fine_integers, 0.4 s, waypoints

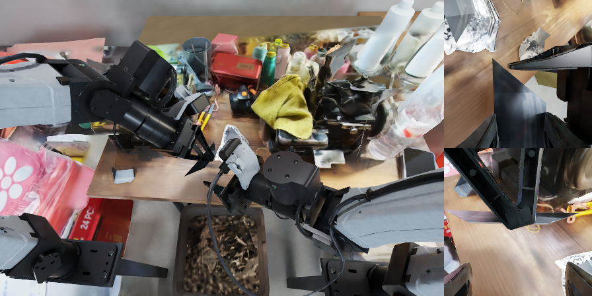R 187 9 78, 46 80 -39, 87 -50 0, 71. L 205 42 118, -6 -67 -74, -38 -67 63, 36. Camera -14 -29 515, 51 7 -86, 7 -100 -4
18702,911,7794,-19354,-11231,-12880,7093,20484,4165,11837,23615,-4926,1126,3564

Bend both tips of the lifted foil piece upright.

19776,2814,7897,-19196,-11137,-13032,7232,20664,4177,11949,23641,-5003,1395,3176
